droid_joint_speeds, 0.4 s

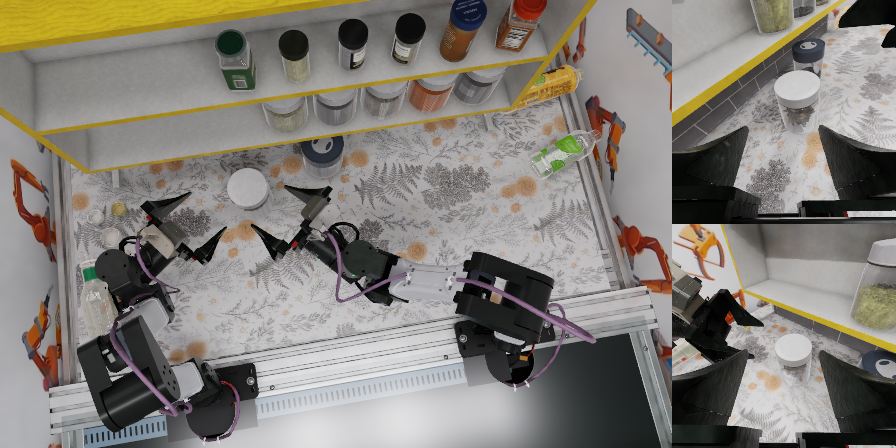R joints 61 104 47 66 19 4, 294 107 192, 74 66 13, 67 -73 -10, 92. L joints 18 88 19 67 70 12, 328 247 120, 61 -80 -2, -79 -60 -15, 94. Camera 36 42 1130, 22 -4 -98, -18 -98 0

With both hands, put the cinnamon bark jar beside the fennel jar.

[0.00, 0.31, 0.04, 0.12, 0.01, 0.02, 0.04, -0.09, 0.55, 0.11, 0.13, 0.04, 0.22, 0.01]
